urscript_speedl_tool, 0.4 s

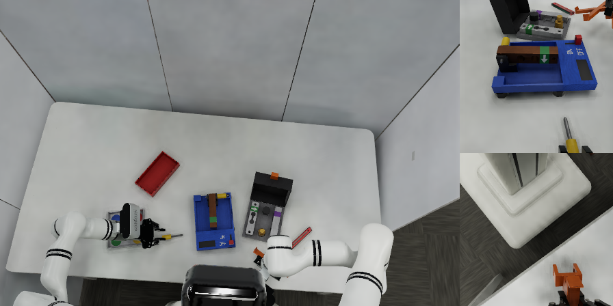R 115 1263 118, -1 100 -3, -80 1 59, 14. L -218 1282 230, 61 79 8, 6 5 -100, 23. Camera 1323, 0 93 37, 100 0 0

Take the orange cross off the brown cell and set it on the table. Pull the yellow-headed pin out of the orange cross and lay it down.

speedl(in_tool([-0.002, 0.002, 0.046, -0.01, 0.00, 0.01]), a=5) # right
rq_move(130) # right
speedl(in_tool([0.060, -0.037, 0.001, -0.13, -0.32, 0.64]), a=5) # left
rq_move(181) # left
